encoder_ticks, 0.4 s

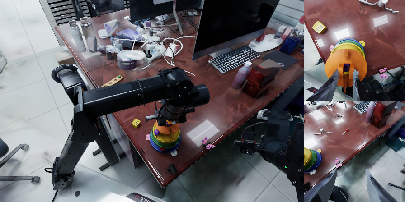R joints 0 55 57 -41 -11 -8, 294 -266 210, 74 19 -65, 25 -97 0, 57. L joints -52 122 125 -90 -16 -84, 297 3 141, 21 13 -97, 55 -83 1, 30. Camera -43 -61 654, 61 24 -75, 36 -93 0
2049,2671,2691,1577,1927,1952,57,1461,3431,3475,1023,1864,1089,30

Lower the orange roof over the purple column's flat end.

2049,2671,2691,1577,1927,1952,57,1460,3427,3462,1030,1859,1089,0
